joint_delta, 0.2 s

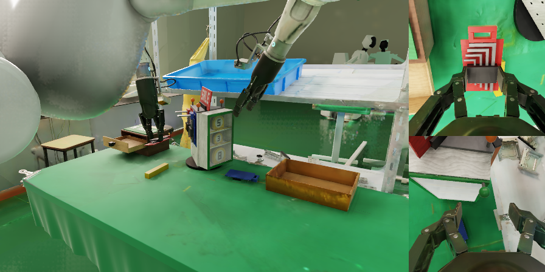R joints 127 -39 -94 74 -61 -65 29, 478 -149 225, 24 52 -82, 96 -23 14, 72. L joints -129 56 114 -71 65 70 -117, 378 172 100, -6 -24 -97, -3 -97 24, 46. Camera -435 -534 422, 82 49 -28, 51 -86 0

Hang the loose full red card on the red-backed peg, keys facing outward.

R504469475480473466485501 L518452473508479496593487
